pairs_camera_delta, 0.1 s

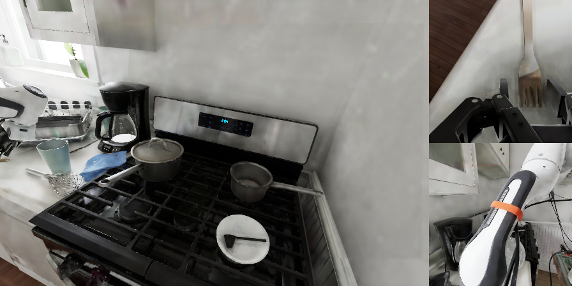R -872 55 708, -66 71 24, -14 -44 89, 44. Camera 480, 11 -89 -44

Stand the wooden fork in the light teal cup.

position x=-9 y=+11 z=+12 rotation rx=+1.2 ry=+0.7 rz=-0.4
